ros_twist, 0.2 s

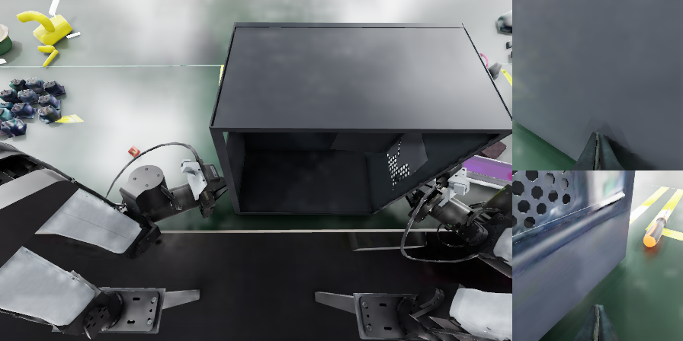R 283 -334 63, 78 56 -27, 58 -81 -2, 0. L 268 68 68, 45 -86 -23, -88 -47 0, 0. Camera 54 6 554, 45 1 -89, 2 -100 0

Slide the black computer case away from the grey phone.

right_twist: {linear: {x: 0.000, y: 0.000, z: 0.000}, angular: {x: 0.00, y: 0.00, z: 0.00}}
right_gripper: {position: 0.000}
left_twist: {linear: {x: 0.008, y: 0.134, z: -0.019}, angular: {x: 0.21, y: 0.29, z: 0.20}}
left_gripper: {position: 0.000}
